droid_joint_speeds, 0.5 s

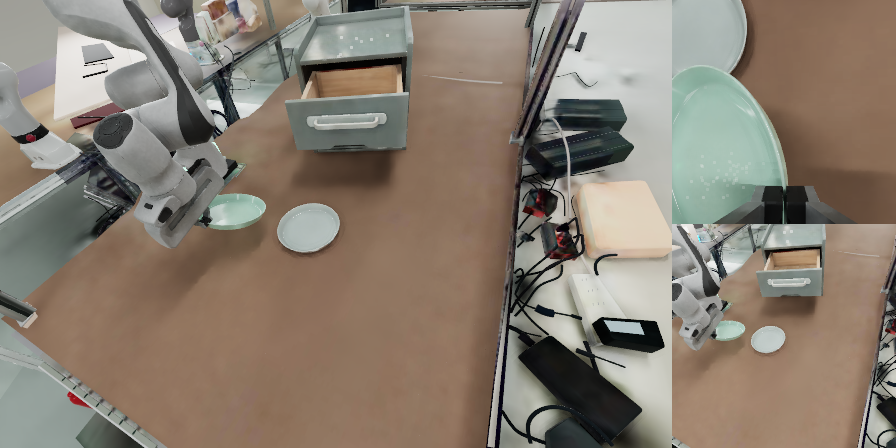R joints -33 2 -10 -149 10 144 -5, 308 -273 160, -2 15 -99, -2 -99 -15, 2. Camera 855 -542 645, -36 56 -75, 90 41 -12

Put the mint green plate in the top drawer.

[0.13, -0.39, 0.18, 0.24, -0.13, -0.52, 0.89, 1.00]
